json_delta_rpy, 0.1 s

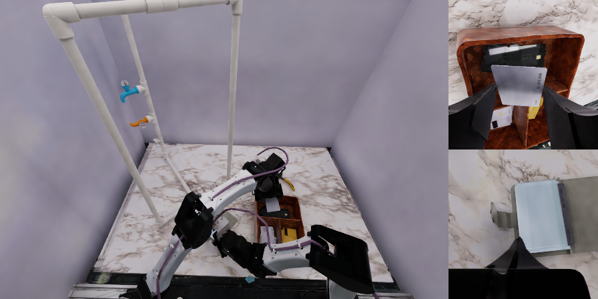R 199 99 35, 61 64 -48, 72 -69 -1, 0. L 339 -129 125, 33 -39 -86, -4 -92 40, 53. Camera -85 68 834, 71 0 -71, 2 -100 1

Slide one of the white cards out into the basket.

{"left": {"position": {"x": 0.7, "y": -3.7, "z": -6.2}, "rotation": {"roll": -0.1, "pitch": -0.3, "yaw": -0.4}, "grip": 0.54}}
